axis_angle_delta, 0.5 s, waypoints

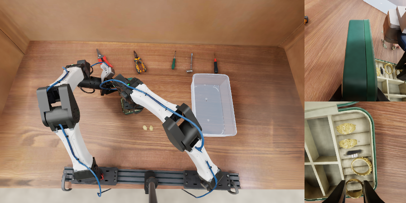R 326 87 44, 9 2 -100, 15 -99 -1, 20. L 415 176 82, 11 -88 -46, -89 -29 35, 23. Camera 31 -4 857, 37 1 -93, 3 -100 0

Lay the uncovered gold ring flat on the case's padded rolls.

right position: -0.2 -0.2 -0.4; rotation: -0.71 0.69 0.15 0.5; gripper: 1.8
left position: 0.0 0.0 0.0; rotation: 0.61 -0.79 0.02 0.1; gripper: 2.0
